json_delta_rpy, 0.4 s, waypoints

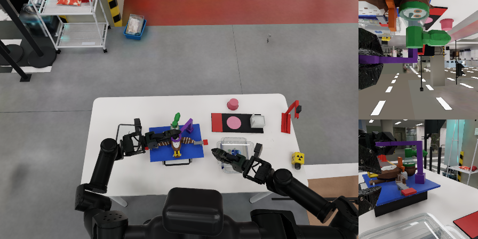R 392 -144 147, 53 78 -34, -18 -29 -94, 23. L 474 20 204, 23 -97 1, -1 1 100, 12. Camera 1 41 1280, 45 -2 -89, -3 -100 1

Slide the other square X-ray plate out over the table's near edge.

{"right": {"position": {"x": -0.1, "y": -0.1, "z": 0.0}}, "left": {"position": {"x": -1.0, "y": -1.2, "z": -1.8}, "rotation": {"roll": 0.2, "pitch": 0.2, "yaw": -0.4}, "grip": 0.40}}
